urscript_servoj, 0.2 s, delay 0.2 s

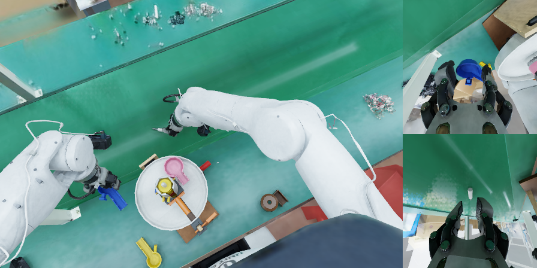R joints 10 -93 -67 -50 -142 17 -19, 562 -29 42, 25 34 -91, -80 60 0, 30. L joints -15 -52 23 -85 -17 13 -77, 421 220 175, -15 3 -99, -47 -88 4, 57. Camera 216 4 910, 29 -14 -95, -44 -90 0
servoj([0.1705, -1.6184, -1.1641, -0.8764, -2.4705, 0.2881, -0.3315]) # right
rq_move(191) # right
servoj([-0.2690, -0.9119, 0.4041, -1.4808, -0.2930, 0.2356, -1.3515]) # left
rq_move(134) # left

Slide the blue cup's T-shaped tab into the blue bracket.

rq_move(189) # right
servoj([-0.3253, -0.9771, 0.3695, -1.4108, -0.4075, 0.5306, -1.4036]) # left
rq_move(221) # left
